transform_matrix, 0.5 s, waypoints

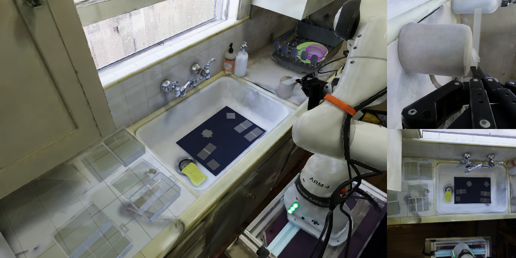R 376 -545 114, 94 -21 -28, 27 -6 96, 1. Camera -49 565 868, 51 -46 -73, -67 -74 0
matrix: 0.218 0.270 0.938 0.376 0.976 -0.065 -0.208 -0.545 0.005 0.961 -0.278 0.114; gripper: 0.001

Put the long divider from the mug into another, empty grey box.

matrix: 0.217 0.278 0.936 0.379 0.976 -0.064 -0.207 -0.508 0.003 0.959 -0.285 0.153; gripper: 0.000
